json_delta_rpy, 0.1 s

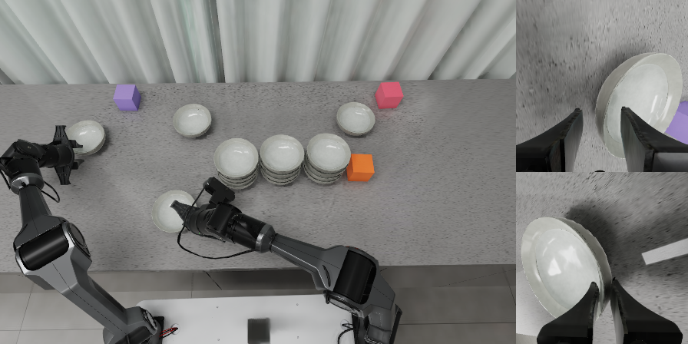R 254 165 54, 28 44 -85, -40 -75 -52, 11. L 468 509 47, 54 -2 -84, 84 -3 54, 33. Camera 0 5 850, 44 -2 -90, -3 -100 0

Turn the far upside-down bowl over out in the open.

{"right": {"position": {"x": 0.2, "y": 0.1, "z": 0.4}, "grip": 0.00}, "left": {"grip": 0.32}}
